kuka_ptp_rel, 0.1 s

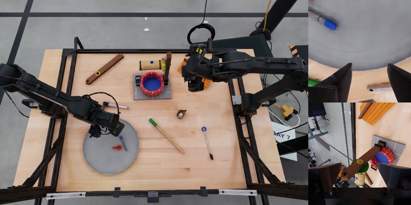R joints -5 80 75 -56 34 -23, 122 -152 247, 60 36 -72, -76 -2 -65, 79. L joints -19 85 48 -39 -11 109, -63 179 60, 10 -28 -95, 60 78 -17, 41. Camera -304 6 933, 36 -2 -93, -2 -100 2

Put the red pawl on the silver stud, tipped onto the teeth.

R: GRIP(79.8)
L: PTP_REL {A1 -2.82, A2 1.40, A3 1.15, A4 0.54, A5 -0.19, A6 5.59}
L: GRIP(42.1)
